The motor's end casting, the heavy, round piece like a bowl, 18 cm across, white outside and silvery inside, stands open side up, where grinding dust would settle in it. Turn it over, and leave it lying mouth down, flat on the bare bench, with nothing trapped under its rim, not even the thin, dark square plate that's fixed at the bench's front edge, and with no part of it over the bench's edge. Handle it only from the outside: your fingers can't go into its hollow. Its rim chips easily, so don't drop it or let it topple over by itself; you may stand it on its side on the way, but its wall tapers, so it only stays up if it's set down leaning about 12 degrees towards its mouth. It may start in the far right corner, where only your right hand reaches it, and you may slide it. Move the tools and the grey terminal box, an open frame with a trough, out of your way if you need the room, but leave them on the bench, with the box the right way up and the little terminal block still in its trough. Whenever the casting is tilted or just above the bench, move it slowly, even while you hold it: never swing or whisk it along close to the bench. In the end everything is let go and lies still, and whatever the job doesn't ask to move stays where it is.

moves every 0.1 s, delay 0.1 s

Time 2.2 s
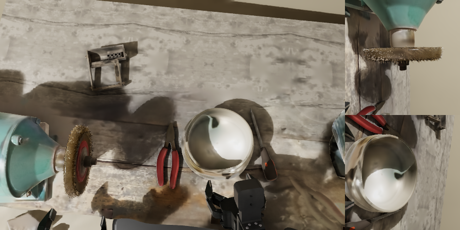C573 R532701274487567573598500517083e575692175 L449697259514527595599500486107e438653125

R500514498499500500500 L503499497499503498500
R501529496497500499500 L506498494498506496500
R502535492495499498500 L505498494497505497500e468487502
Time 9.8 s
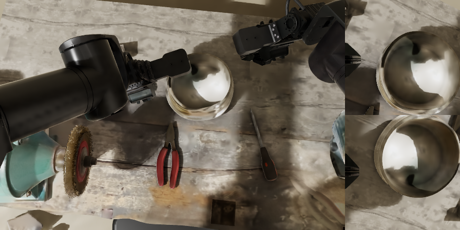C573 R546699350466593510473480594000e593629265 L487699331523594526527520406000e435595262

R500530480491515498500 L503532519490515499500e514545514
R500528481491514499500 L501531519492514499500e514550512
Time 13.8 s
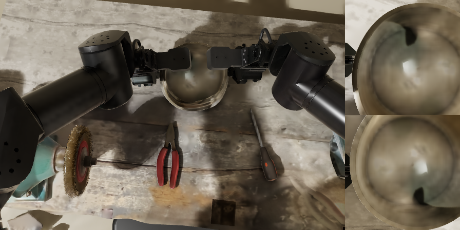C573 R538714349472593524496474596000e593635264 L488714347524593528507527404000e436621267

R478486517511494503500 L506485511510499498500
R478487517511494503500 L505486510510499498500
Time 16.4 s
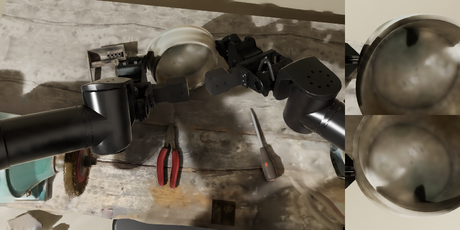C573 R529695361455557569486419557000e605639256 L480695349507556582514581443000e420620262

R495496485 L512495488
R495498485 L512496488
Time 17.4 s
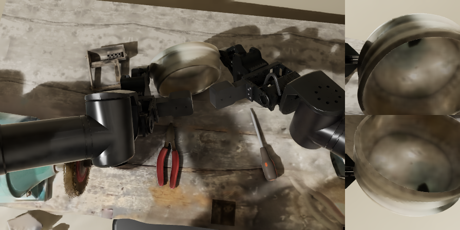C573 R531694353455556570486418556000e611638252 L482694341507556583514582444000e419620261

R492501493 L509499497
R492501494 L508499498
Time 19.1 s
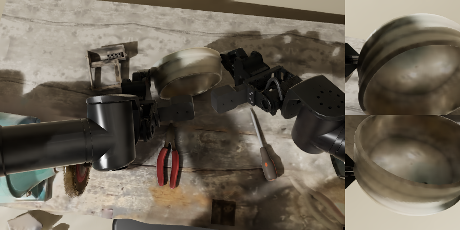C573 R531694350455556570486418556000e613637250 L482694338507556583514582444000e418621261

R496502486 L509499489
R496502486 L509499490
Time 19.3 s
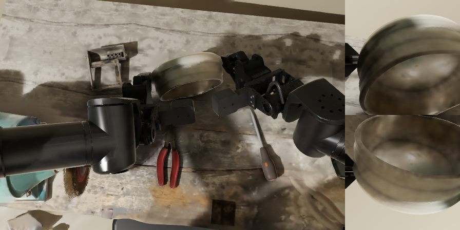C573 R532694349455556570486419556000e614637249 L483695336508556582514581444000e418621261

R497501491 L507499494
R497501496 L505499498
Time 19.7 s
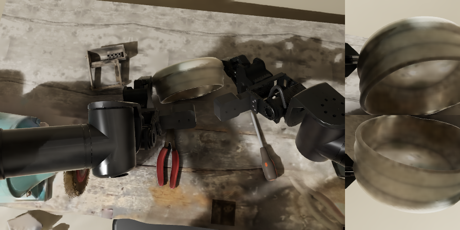C573 R532694347454556569486419556000e615637248 L483695334508556582514581443000e418621261

R503503498492499498500 L499502497492501497500
R506505497484499496500 L497504495484501496500
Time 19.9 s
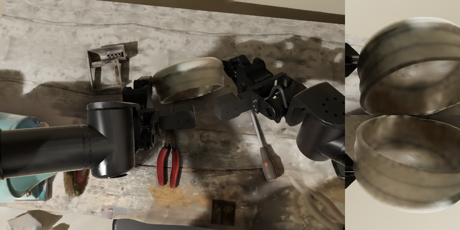C573 R533695346454558567485420559000e615637248 L484695334509558581515579441000e417621261

R505499501484500497500 L495499498484500496500
R505497502485501496500 L495499499484499496500
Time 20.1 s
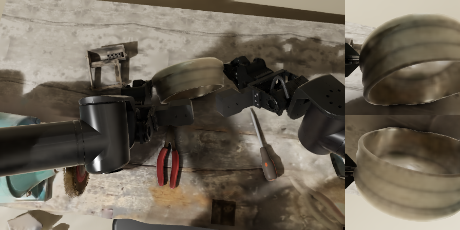C573 R533697345455566560483427566000e614636249 L484696332512566575516573433000e416619260

R503498500484500496500 L497500499484499496500
R501498501484500496500 L499500500484500496500
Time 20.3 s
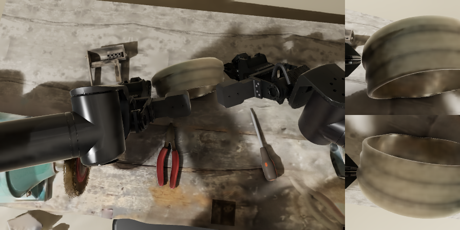C573 R534698344458576549480439577000e612633252 L483697331514576563519561423000e415615259

R502498501484501496500 L500501500483500495500
R500498500484500496500 L500500500484499496500
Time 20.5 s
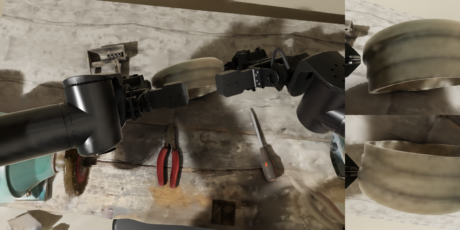C573 R535698343460583538478451584000e609632255 L483698330517583552520549415000e415613259

R501499500484500496500 L499500500484499496500
R501500499483501496500e477500514 L501501498483500496500
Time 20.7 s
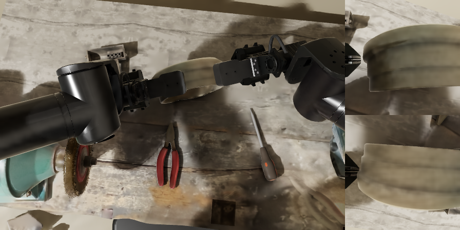C573 R535698343463589527477463590000e605630258 L483698330520589541522537410000e416612260

R501500499483501496500e475501514 L499501499484499496500
R500500499484501496500 L501500500484499496500
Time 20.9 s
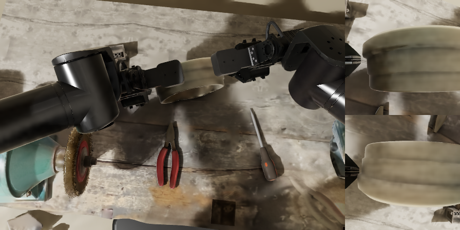C573 R535699342466593515476476594000e600630261 L483699328523593529523524406000e418611261

R500500498484501496500 L501500500483500496500
R500499499484500496500 L501500500483500496500
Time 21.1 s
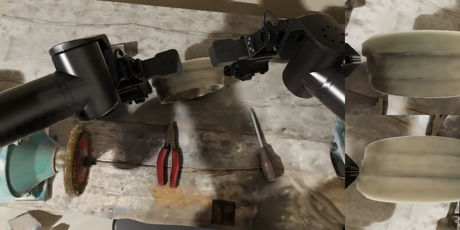C573 R535699340469595503475489596000e593630264 L484699328526595517523511403000e421611262

R500500499483500496500 L500501500484499496500
R500500499483501495500 L501503499484499496500
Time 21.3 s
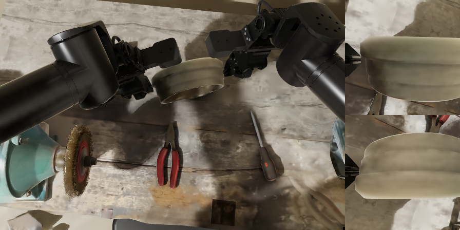C573 R535699339472595490474503597000e585630267 L484698327529595504523497403000e425611263

R500499501491502497500 L500503500491499498500
R499500503 L498502502
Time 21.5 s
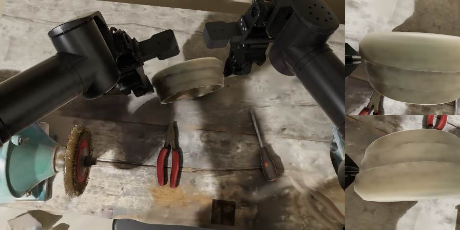C573 R535699339475595480475514596000e577631269 L485699327532595495524487404000e428613264

R502500502
hold
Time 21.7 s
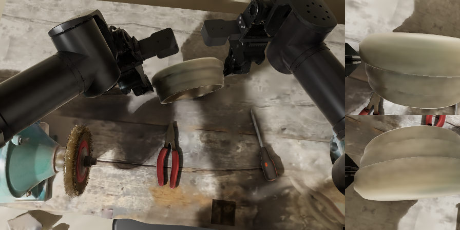C573 R535699339475595480476514596000e575631270 L485699327532595494524486404000e428613265

hold
hold
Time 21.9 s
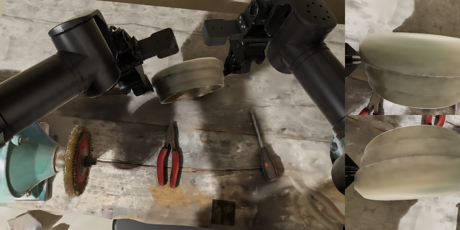C573 R535699339475595480476514596000e575631270 L485699327532595494524486404000e428613265

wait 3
R499500502500498500500 L504500500500499500500
R498500504500496500500 L508500501500497500500
R496500502 L508500501
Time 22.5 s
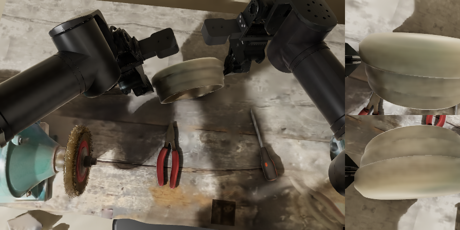C573 R535699340475595479475514596000e574631270 L485699327532595494525486404000e429613265

R496501500 L507500501
R495501499 L506499501
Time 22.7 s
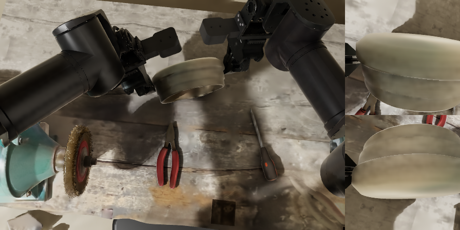C573 R534699341475595479473514595000e570631270 L486699327531595495527486405000e430613265

R494500498 L507498500
R492500497 L509497499
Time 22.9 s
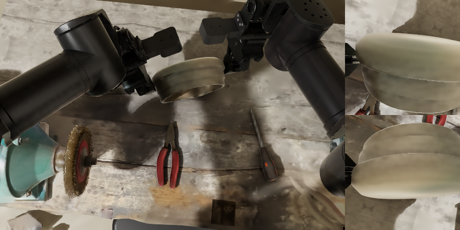C573 R534699341476595479474514595000e570631270 L486699327531595495527486405000e431613265

R491499497 L510496499
R489497495503499502500 L512494497503501500500
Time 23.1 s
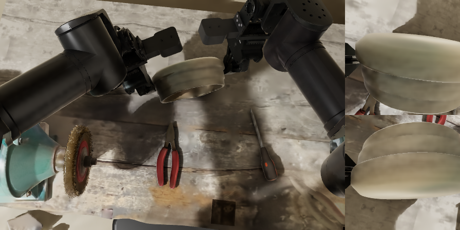C573 R534699340476595479474515596000e571631270 L486699327530595495528486405000e431613265

R488495493506499503500 L515492496506501500500
R491491492509497504500 L516488497509502500500
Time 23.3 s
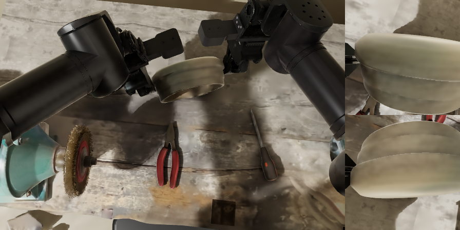C573 R534699340476596483476511596000e576630270 L486700327528596498529489405000e430613265

R491489495511497505500 L516486499512503500500
R492488499512497506500 L517485502514503500500
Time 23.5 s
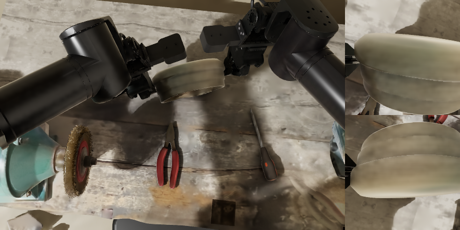C573 R535699340474596490476503597000e584629268 L486699327525597505529497404000e429612264

R492489501513497506500 L516486504514503501500
R491492499507497504500 L515488502508503499500
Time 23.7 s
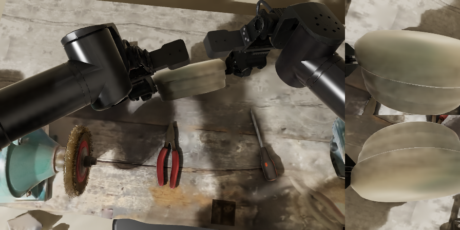C573 R535697341472596499476493597000e590629266 L487698328523596514528507404000e427611264

R490495495501497502500 L514490501502502497500
R488496496500497502500 L512491502501501497500
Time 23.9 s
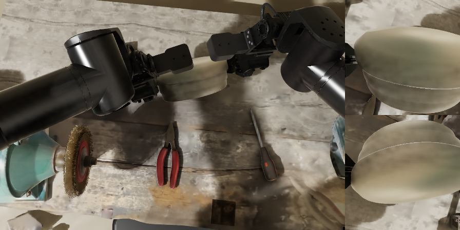C573 R536697341471596503475489596000e593628265 L488698327522596517528510404000e426610264

R488496496500497502500 L512491502502501497500
R489496496 L513491501502502497500
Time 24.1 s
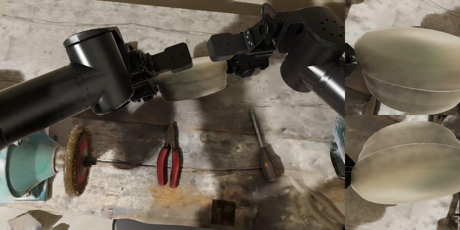C573 R535697341471596503475489596000e593628265 L487698328522596517528510405000e426610264

R489496496 L513491501501502497500
R489496496 L512491501501502497500
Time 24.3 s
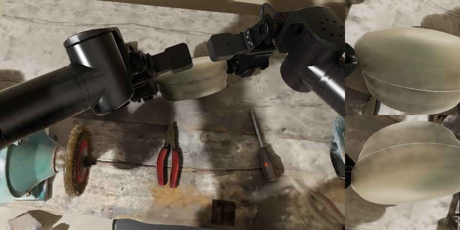C573 R535697341471596503475489596000e593628265 L487697328522596517528510405000e426610263

R489496497 L512491502502502497500
R489496497 L512491502502502497500
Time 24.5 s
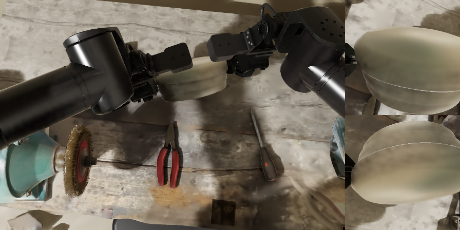C573 R535697341471596503475489596000e593628265 L487697327522596516528510405000e426610264

R489496497 L513491502502502497500
R489496496 L512491502502502497500
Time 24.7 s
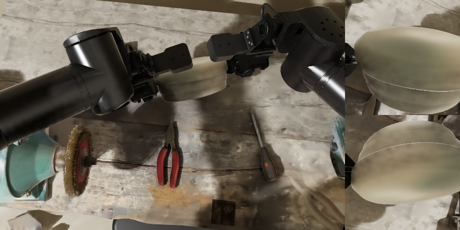C573 R535697341470596503475489596000e593628265 L487698327522596516528510405000e426610263

R489496496 L512491502502502497500
R489496497 L512491503502502497500
R489496497 L513491503502502498500
R489496497 L513491502502502497500
R489496497 L512491502502502497500e500502500
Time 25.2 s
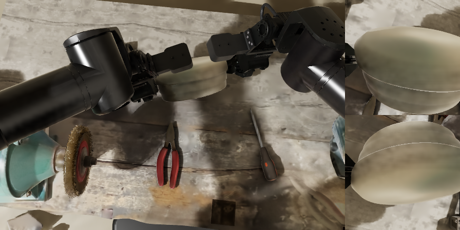C573 R535697341471596503475489596000e593628265 L487697327522596517528510405000e426610263

R489496496 L512491502502502497500
R488496496 L513493500501502497500
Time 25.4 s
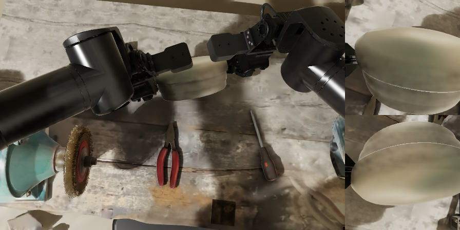C573 R535697341471596503475489596000e593628265 L487697328522596517528511405000e426611263

R488496496 L513493500501502497500
R489496496 L513493500501502497500
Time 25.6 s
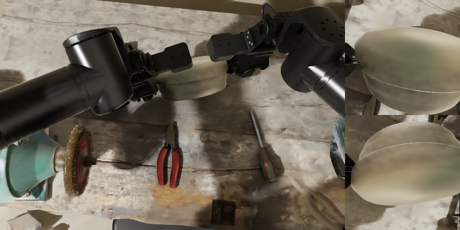C573 R535697341471596503475489596000e593628265 L487697328522596517528511405000e426611263

R489496496 L513493500501502497500
R489496495503498502500 L513492499504502498500
R489496493505498503500 L514492498507502499500
R491497494509497504500 L515493499510502500500
